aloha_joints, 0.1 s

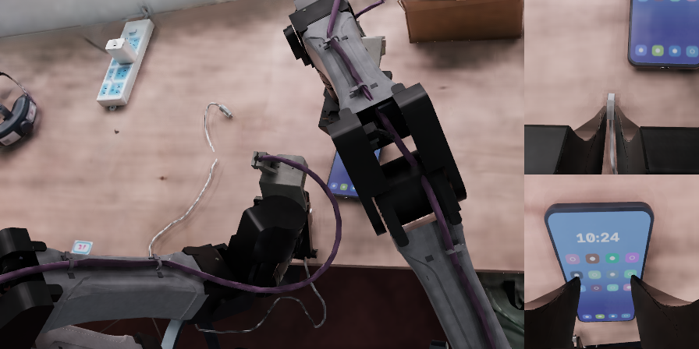R joints 28 150 138 -74 3 34, 427 9 23, 8 -1 -100, -11 -99 0, 48. L joints -44 87 23 22 -35 -22, 282 77 27, 83 -1 -56, -6 -100 -8, 8. Camera 1 -191 716, 42 42 -81, 19 -91 -37
[-0.769, 1.521, 0.404, 0.376, -0.610, -0.390, 0.09, 0.491, 2.621, 2.408, -1.288, 0.054, 0.593, 0.55]

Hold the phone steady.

[-0.890, 1.647, 0.553, 0.329, -0.679, -0.431, 0.00, 0.490, 2.638, 2.417, -1.288, 0.051, 0.592, 0.05]
